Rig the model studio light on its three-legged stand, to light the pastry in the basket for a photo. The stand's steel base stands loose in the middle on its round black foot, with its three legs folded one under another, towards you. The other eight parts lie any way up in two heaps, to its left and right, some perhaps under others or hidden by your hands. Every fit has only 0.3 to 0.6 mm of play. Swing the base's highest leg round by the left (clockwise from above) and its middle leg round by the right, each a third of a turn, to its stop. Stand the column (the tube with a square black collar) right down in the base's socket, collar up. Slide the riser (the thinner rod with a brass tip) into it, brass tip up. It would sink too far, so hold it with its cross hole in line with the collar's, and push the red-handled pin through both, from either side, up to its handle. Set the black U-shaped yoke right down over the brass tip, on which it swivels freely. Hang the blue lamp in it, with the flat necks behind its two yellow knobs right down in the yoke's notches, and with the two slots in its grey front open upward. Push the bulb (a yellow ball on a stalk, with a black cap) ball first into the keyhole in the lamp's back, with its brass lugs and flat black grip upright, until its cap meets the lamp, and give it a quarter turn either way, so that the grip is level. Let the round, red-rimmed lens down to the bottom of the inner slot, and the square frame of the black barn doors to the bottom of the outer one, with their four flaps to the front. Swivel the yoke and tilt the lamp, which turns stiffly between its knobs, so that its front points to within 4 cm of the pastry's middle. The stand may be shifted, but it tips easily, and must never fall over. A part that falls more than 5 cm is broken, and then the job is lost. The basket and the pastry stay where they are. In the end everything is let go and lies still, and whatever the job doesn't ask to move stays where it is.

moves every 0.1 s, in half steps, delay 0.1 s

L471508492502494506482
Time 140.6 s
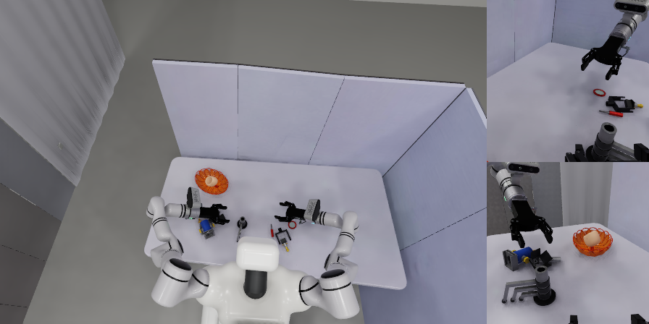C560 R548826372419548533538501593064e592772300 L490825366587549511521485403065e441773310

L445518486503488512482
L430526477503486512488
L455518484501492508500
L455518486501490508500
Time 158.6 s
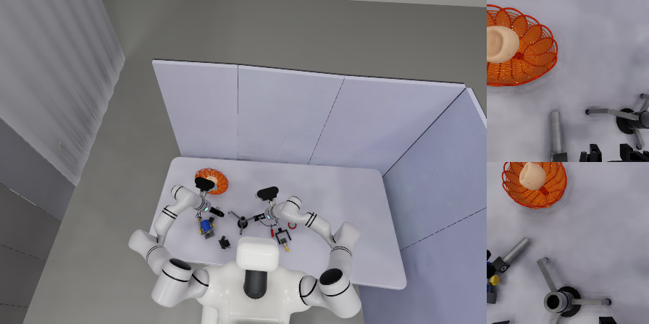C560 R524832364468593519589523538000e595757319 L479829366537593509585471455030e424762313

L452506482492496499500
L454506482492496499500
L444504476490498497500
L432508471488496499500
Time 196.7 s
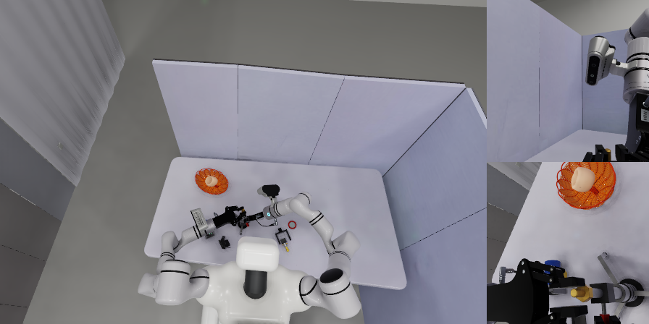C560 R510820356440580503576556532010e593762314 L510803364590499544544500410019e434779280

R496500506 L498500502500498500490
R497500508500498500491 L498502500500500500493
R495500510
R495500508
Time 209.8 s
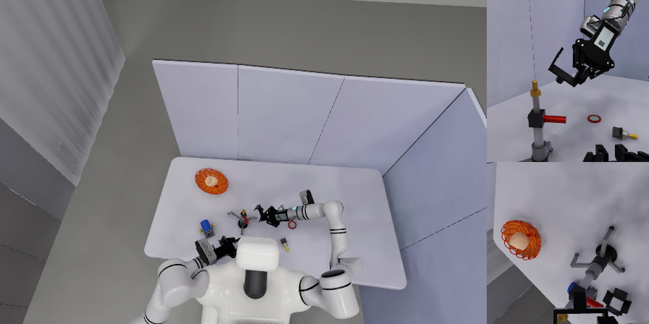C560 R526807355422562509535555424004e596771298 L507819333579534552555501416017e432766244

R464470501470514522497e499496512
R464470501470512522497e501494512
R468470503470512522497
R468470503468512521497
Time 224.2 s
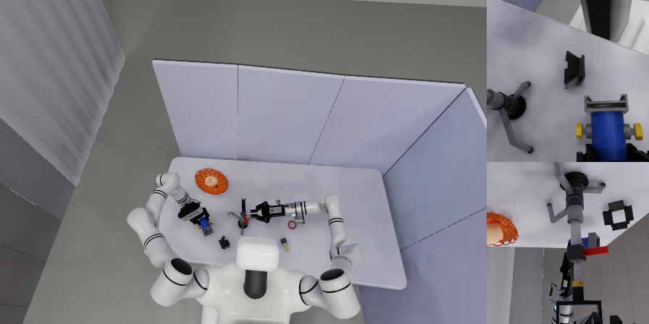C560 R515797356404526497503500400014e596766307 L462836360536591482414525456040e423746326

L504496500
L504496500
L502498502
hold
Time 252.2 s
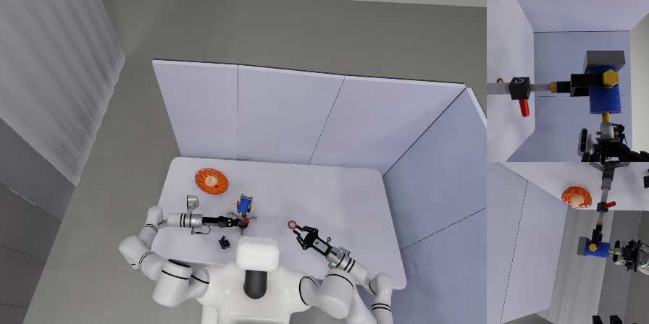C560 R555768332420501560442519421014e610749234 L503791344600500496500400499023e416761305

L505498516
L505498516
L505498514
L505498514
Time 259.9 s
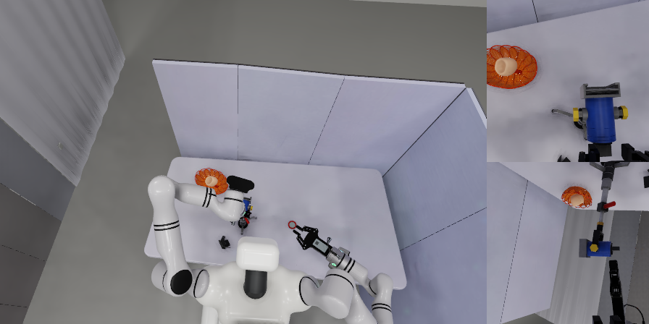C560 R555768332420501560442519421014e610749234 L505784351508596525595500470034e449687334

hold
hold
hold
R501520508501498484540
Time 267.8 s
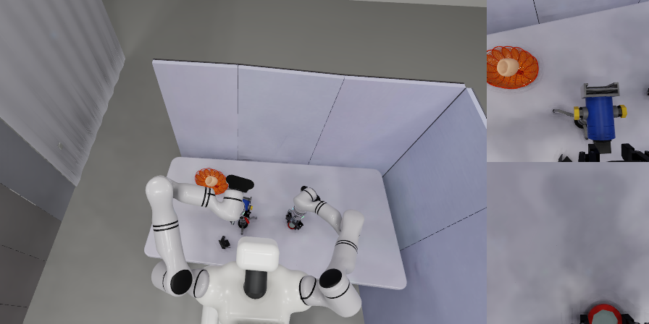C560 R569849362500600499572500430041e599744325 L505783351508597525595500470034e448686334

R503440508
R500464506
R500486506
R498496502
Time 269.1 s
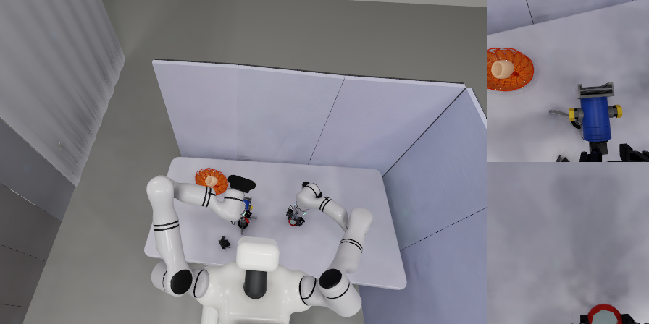C560 R567839363497600502575504434041e604739325 L508784351511597524593498465025e449688334

R502496498511480509490 L557522489495524490500
R496494498513478511490 L565524489497526490500
R498496498511482509490 L557522489497522492500
R502496498513482509490 L559522489497522490500e518542519
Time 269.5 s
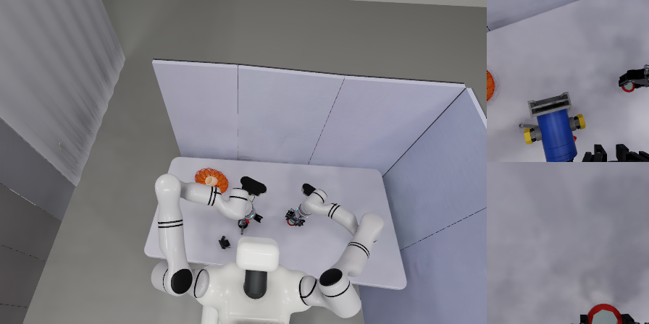C560 R566838363488599509584515447041e611738320 L520788349521596518585491448020e452693338

R496492498515478511490 L565524489497526488500e518548521
R498494496513482509490 L557524487497522490500
R498494498515480509490 L528514494498510496500
R494492496519474511490 L508504497
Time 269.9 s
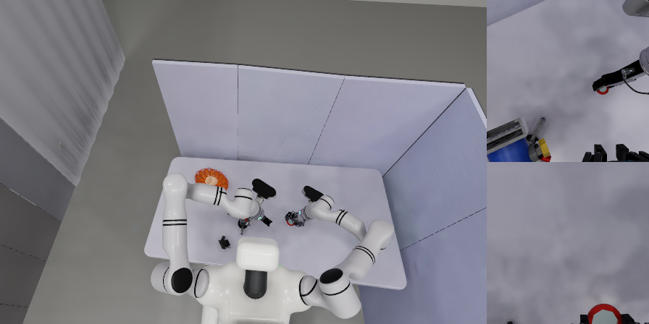C560 R564836362480597516589525463041e617738314 L531792347529595513576486436020e455700341

R496490494523472510490
R496490494525474510490e534510443
R496490494525474510490e530512443
R494492494523474510490
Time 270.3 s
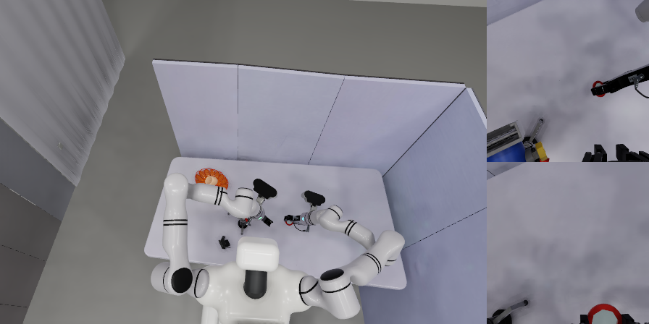C560 R562833362468591526592536487041e623739305 L531793347529595513575485436020e456701341

R494490494525476510490
R491488493527476510490
R491490491527476508490
R491490491527478506490
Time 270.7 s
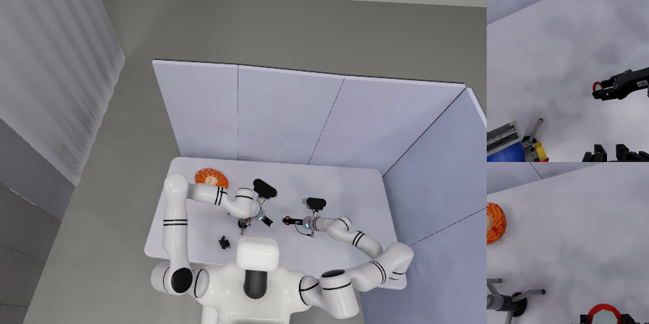C560 R560830361456582536590542514041e628739295 L531793347529595513575485436020e456701341

R489488491527480506490
R489488491529480506490
R489486493529480506490
R491488493529484506490
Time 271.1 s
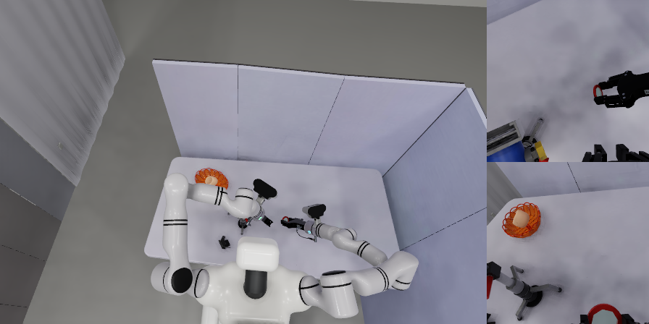C560 R556827360446572544583538540041e629741287 L531793347529595513575485436020e456701341

R489486493529486508490e481562417
R487488489527486508490
R485488485527488508490
R483486487529488506490
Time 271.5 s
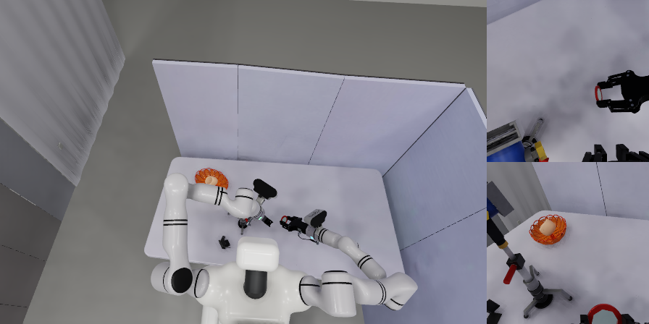C560 R554823359438560551575527560041e626750273 L531793347529595513575485436020e456701341

R481486487531488506490
R481484487533488505490
R479482486531490506490
R477478488532490503490
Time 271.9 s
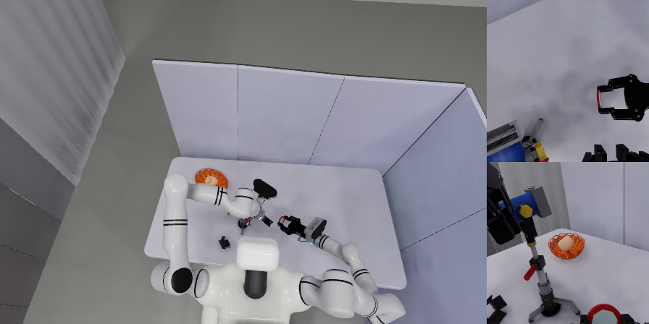C560 R551819357431545557567511573041e616761262 L531793347529595513575485436020e456701341

R475476490534490503490
R475474488534492503490
R471470486534492503490
R469468484532494501490
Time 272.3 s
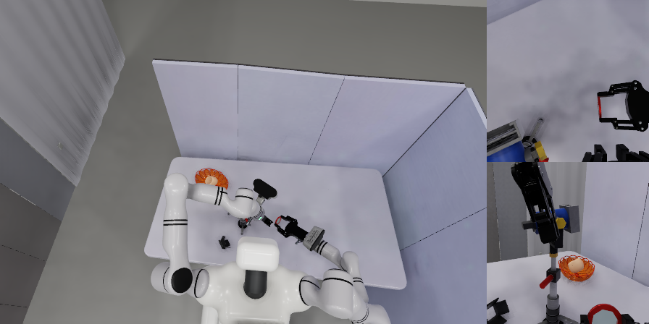C560 R546814355426530560561491579041e607768256 L531793347529595513575485436020e456701341

R479480492518498503490
R483482493510500503490
R485482493512500501490
R481480489510498499490
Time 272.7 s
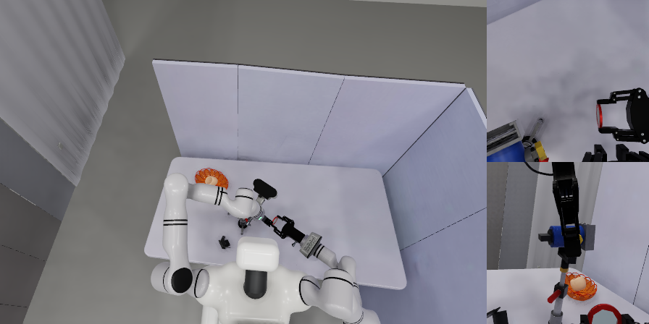C560 R541809353424520562559480578041e601770253 L531793347529595513575485436020e456701341

R485484493508500499490
R487490493506500500490
R491494493504500500490
R492494495504498500490
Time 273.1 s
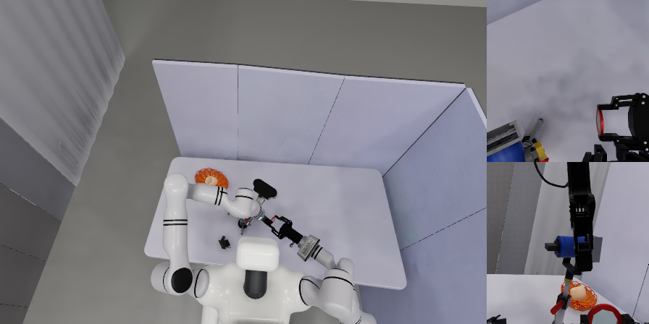C560 R539805352424517563559475577041e599771251 L531793347529595513575485436020e456701341

R492494495504498500490
R492494495504500500490
R492494495504500500490
R492498497
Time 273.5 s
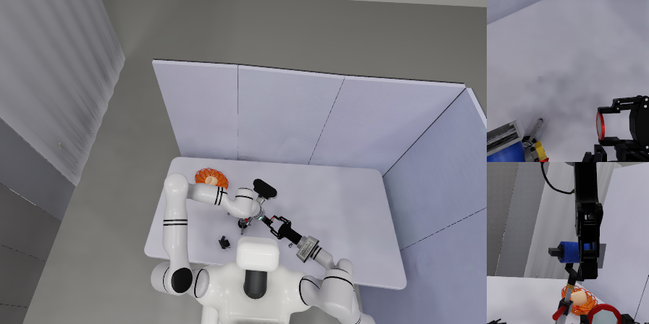C560 R537804352424515563558473577041e598771250 L531793347529595513575485436020e456701341

R496500498
hold
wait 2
L511512509500498500500
L517522515
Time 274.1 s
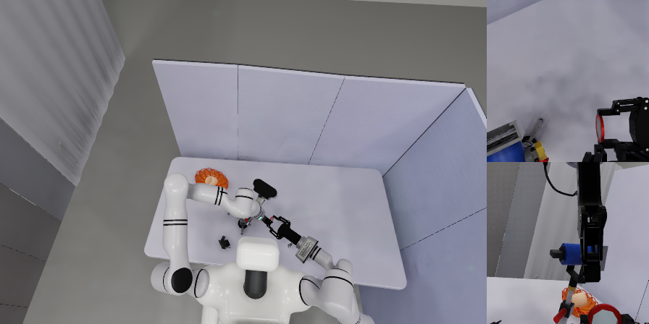C560 R537803351423515563558472577041e597771250 L532793347529595513575485436020e456701341

L517524517500498502500
L515520513
L511512507
L506512504
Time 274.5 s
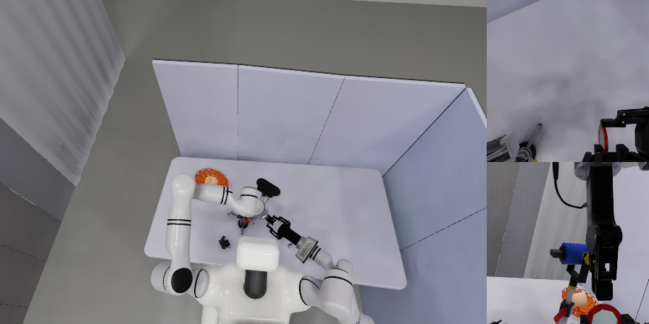C560 R536803351424515563558473577041e597771250 L535797350528595513576485437020e460704342

L504512506
L504512506
L502512504
L502512504
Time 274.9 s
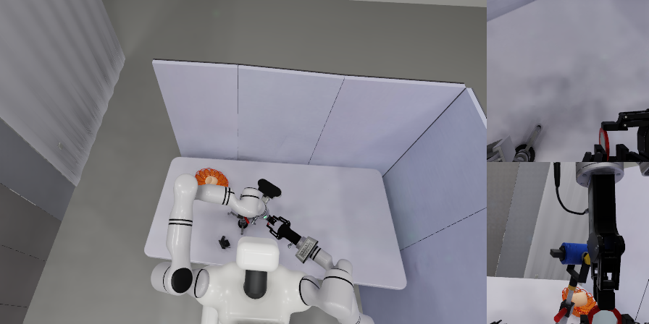C560 R536803351424515563558473577041e597771250 L536799350528595513576486437020e461705342

L502512504
L504510504
L502506504500498500480
L498502504502498500480
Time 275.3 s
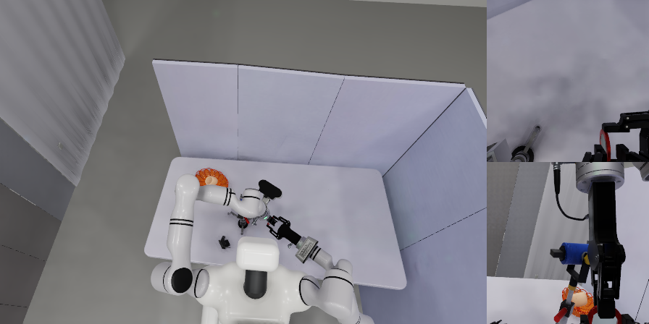C560 R536803351424515563558473577041e597771250 L537801350528595513576486437015e462707342

L498500504502498500490
hold
hold
hold
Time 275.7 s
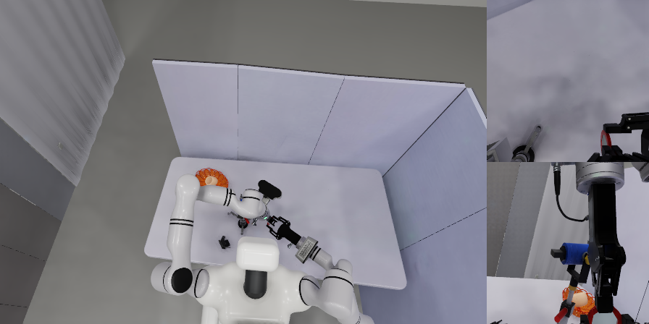C560 R536803351423515563558472577041e597771250 L536801350528595513577486438003e462707342

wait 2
R500500500502500500514
R500500500502500500511
R500500498500500500508
hold
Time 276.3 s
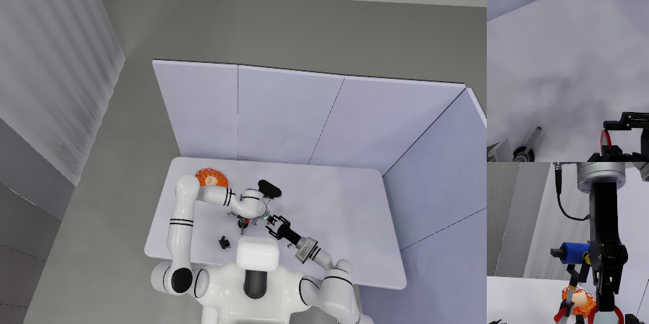C560 R536804351424515563558472577051e597771250 L537801351528595514577486438003e462706342

R509496491
R517496485
R521496484
R515496487
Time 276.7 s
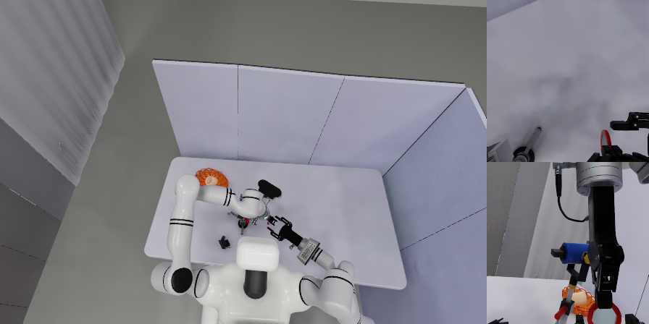C560 R538803349424515563558472577051e598770248 L537801351529595514577486438003e462706342

R513498489
R511498491
R509498491
R509498491
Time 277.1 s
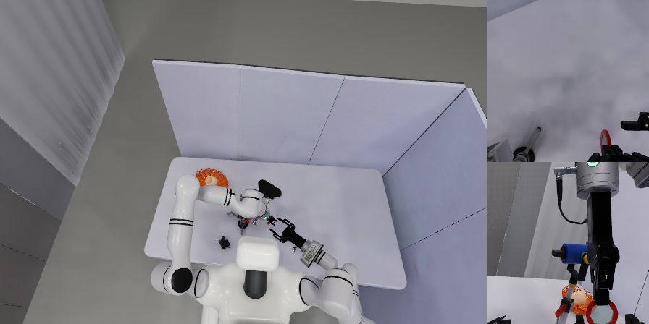C560 R541802347424515563558472577051e598769247 L537801351529595514577486438003e462706342

R511498491
R508498495
R504500498
hold
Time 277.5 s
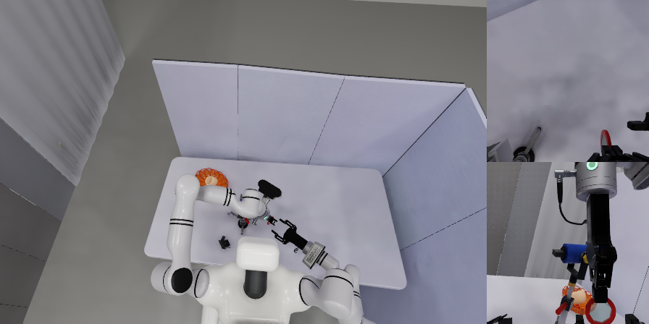C560 R542802346424515563558472577051e599768246 L537801351528595514577486438003e462706342

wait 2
L487478507504516506497
L471454516509530511497
L470440522509530511497
L470442522509530511497
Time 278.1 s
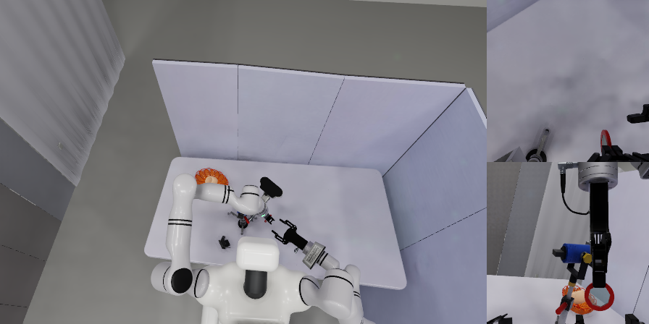C560 R542802346424515563558472577051e599768246 L533796352525596514567493426003e460703342

L470446520507532511497
L470450520507532511497
L469454518507532511497
L471456518507532511497
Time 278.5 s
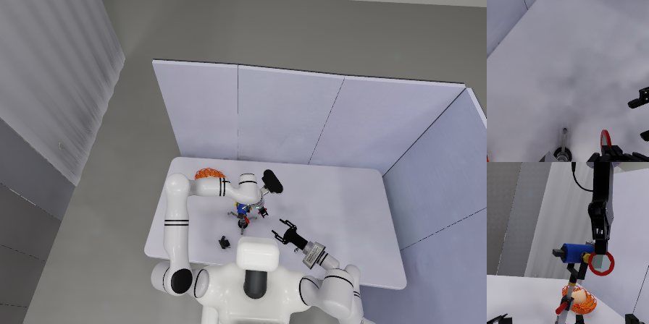C560 R542802346424515563558472577051e599768246 L526785356520597513547503412003e458698340

L472460520505532512497
L471462518505532512497e492496499
L469468518505532512497
L467474519505532512497
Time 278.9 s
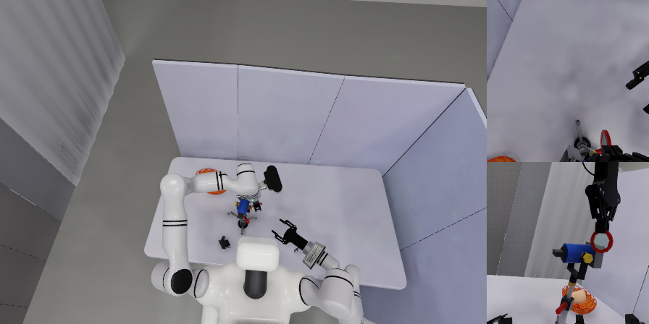C560 R542802346424515563558472577051e599768246 L521778360515598513522510403003e456696339

L467476519503532512497
L471478516503532510497
L485486511502518506497
L485490509500516506497
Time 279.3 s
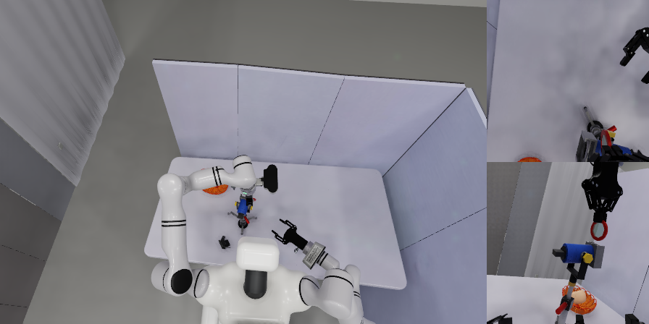C560 R542802346424515563558472577051e599768246 L514773364510599513498514401003e455695339

L483490511501522508497
L483490509500520506497
L492494505500512502497
L494500504500506502497
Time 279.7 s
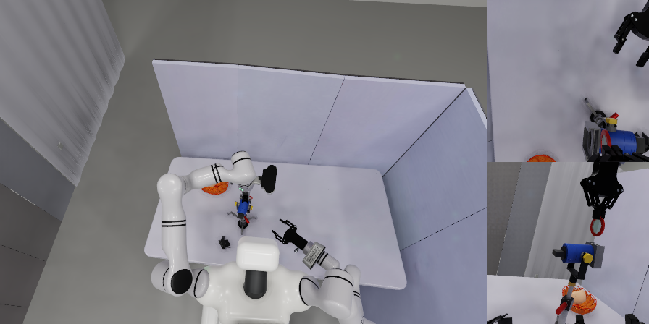C560 R542802346424515563558472577051e599768246 L511772366507599513484514402003e455695339

L494506506500508502497
L492508507500508502497
L492508507500506502497
L494508506500506502497
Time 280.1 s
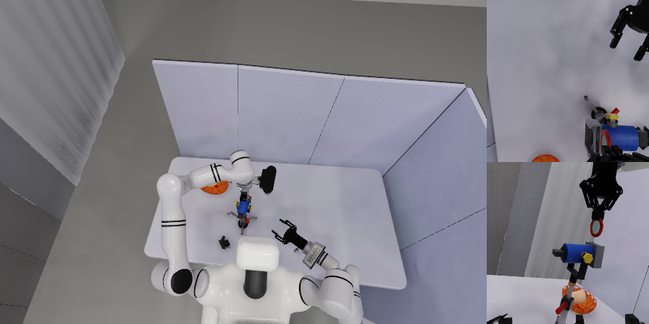C560 R542802346424515563558472577051e599768246 L510773366506599513478514403003e455695339

L494508506500508504497
L494508504500506502497
L496504502
hold
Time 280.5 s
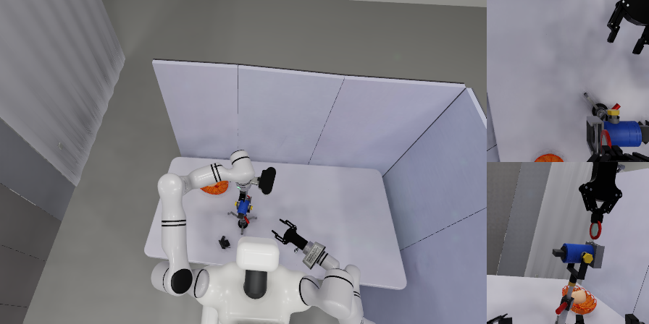C560 R542802346424515563558472577051e599768246 L509774367505599513473514405003e455696339

hold
hold
L502502504
L504504506498498500497
L502510504
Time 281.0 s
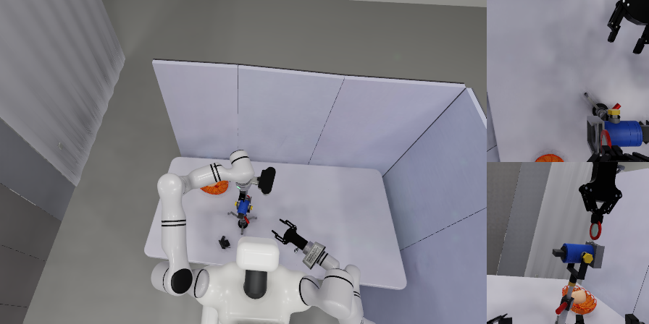C560 R543802346424515563558472577051e599768246 L509774368505599513474514404003e455696339

L502512500
L500510498
L500508500
L500510500
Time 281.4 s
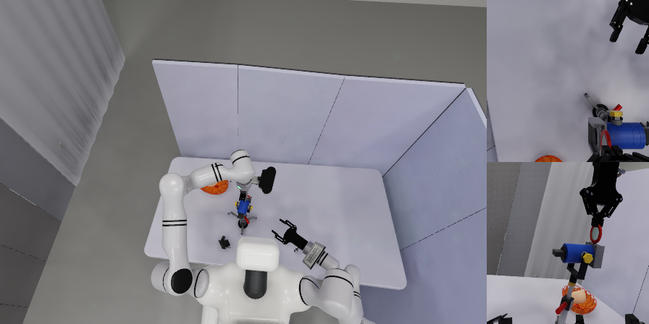C560 R543802346424515563558472577051e599768246 L509776368505599512474513404003e456697340

L500510500
L500506500
hold
hold
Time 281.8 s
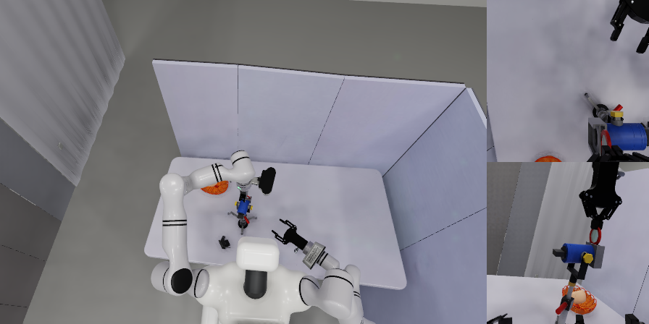C560 R543802346424515563558472577051e599768246 L509777368505599512474513404003e456698340

hold
L500510502
L500520502
L500522502
L500520500
L500516500
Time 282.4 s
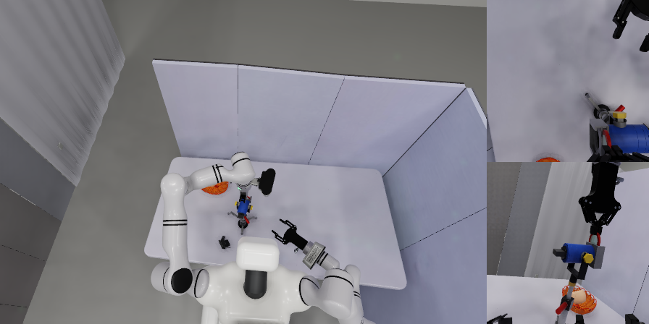C560 R543802346424515563558472577051e599768246 L510780369505599512474513404003e456699340

L500510500
L502508500
L500510502
L500512502
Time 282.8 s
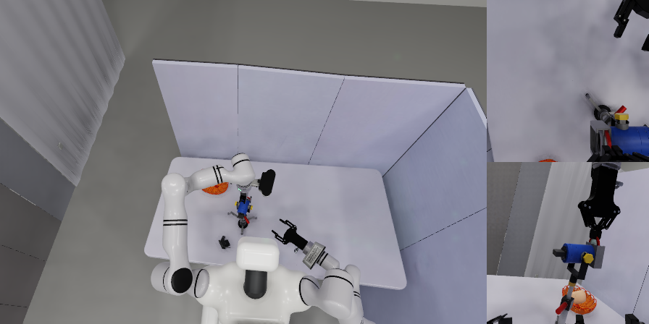C560 R543802346424515563558472577051e599768246 L510782369505599512474513404003e456700341

L500512500
L500508500
L500504500
hold
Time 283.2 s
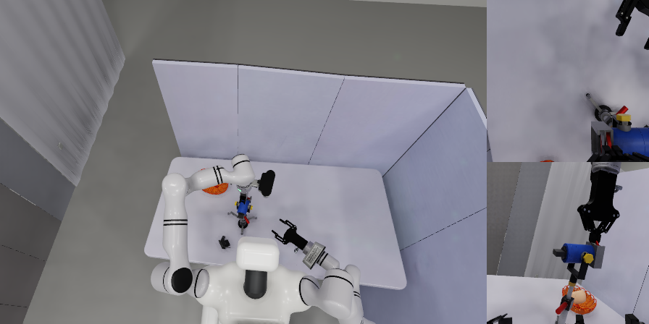C560 R543802346424515563558472577051e599768246 L510784369505599512474513404003e456701341

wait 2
L500500500502500500514
L500500500502500500507
L498500500500500500505
L498500500
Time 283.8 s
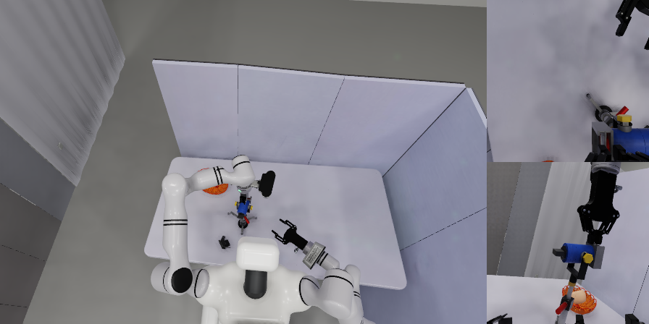C560 R543802346424515563558472577051e599768246 L510784369505599513474514404011e456701341

L500466498
L500430498
L504444502
L502480500
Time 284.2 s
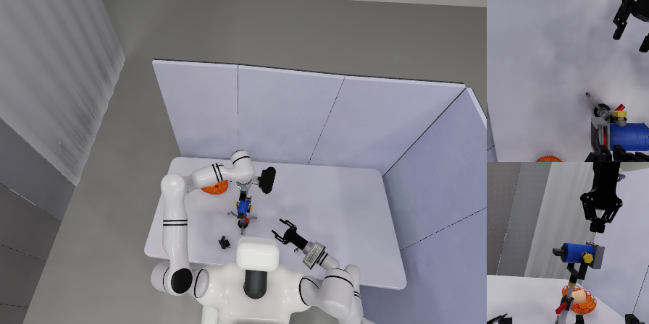C560 R543802346424515563558472577051e599768246 L510777369505599512474513404011e456698340

hold
hold
hold
L475510488500494496536
L450520476500486494536
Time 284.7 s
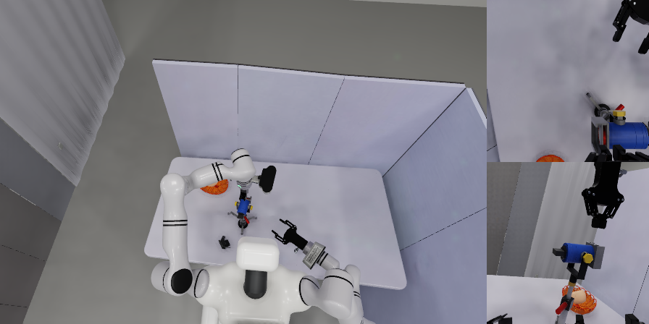C560 R543802346424515563558472577051e599768246 L509776369505599513475514404016e455697339

L434526473499482492525
L459516487500490494506
L459518487500488494500
L454524476499484490500
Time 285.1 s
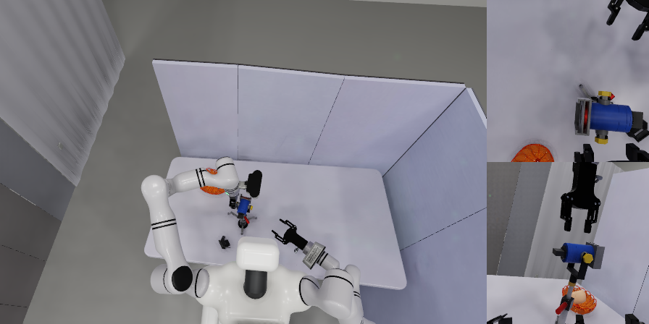C560 R543802346424515563558472577051e599768246 L499780364508599513484514402046e441698337

L438530471499482490500
L459518485502488494500
L463522483500488494500
L460532475499484492500e442522473
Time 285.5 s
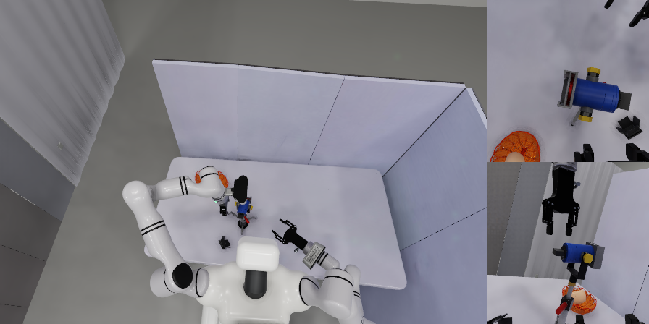C560 R543802346424515563558472577051e599768246 L490785359512598513494514401046e429699333

L445542468497480492500e431526461
L464526481500486494500
L470530480499486492500
L474542474499484490500
